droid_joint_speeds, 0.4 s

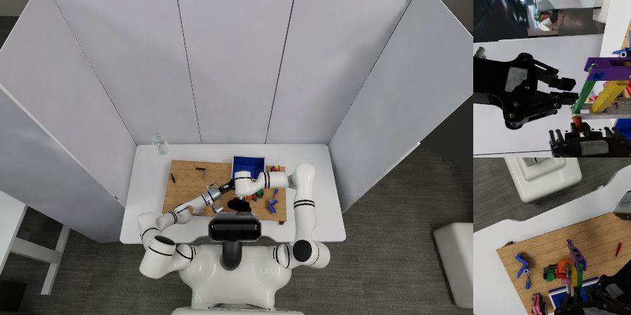R joints 87 89 -133 -95 -106 -98 113, 331 -56 297, 28 -8 -96, 35 94 2, 15. L joints -32 -105 148 54 155 -45 254, 405 -48 272, 50 -86 1, 2 0 -100, 13. Camera -162 13 1510, 48 -2 -87, -1 -100 2

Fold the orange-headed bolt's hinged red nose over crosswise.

[-0.82, -0.60, 0.12, -1.04, -0.48, 0.50, 0.01, 1.00, 0.00, 0.00, 0.00, 0.00, 0.00, 0.00, 0.00, 1.00]
